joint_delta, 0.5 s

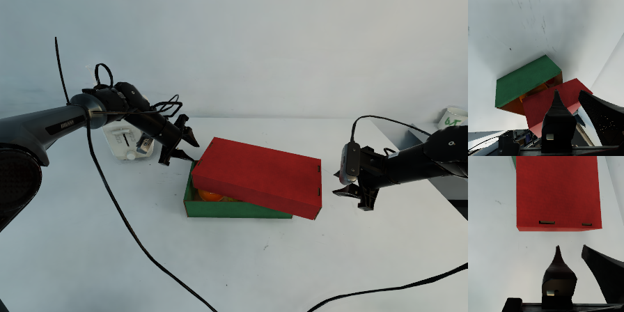R joints -3 79 -52 28 44 -96, 322 -241 138, 42 29 -86, 89 -32 33, 41. L joints -6 110 -91 -34 59 -61, 439 140 136, 24 -51 -83, 86 -27 42, 39. Camera 15 32 512, 73 -2 -68, -1 -100 2

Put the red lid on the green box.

R502505500510515487499 L500500501500499499501
